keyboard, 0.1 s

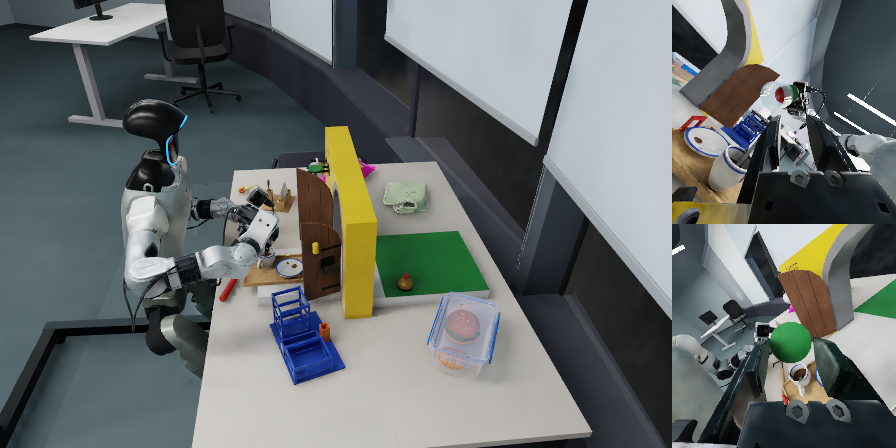R -169 680 987, 25 7 97, 83 49 -25, 44. L -220 739 1109, 45 -48 -76, -76 -65 -4, 26. Camera 909, 0 57 82, 100 0 0

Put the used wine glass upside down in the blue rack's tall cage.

R> d4 r2 s9 k4 x44 L> d1 f3 s2 i4 e1 l2 x1
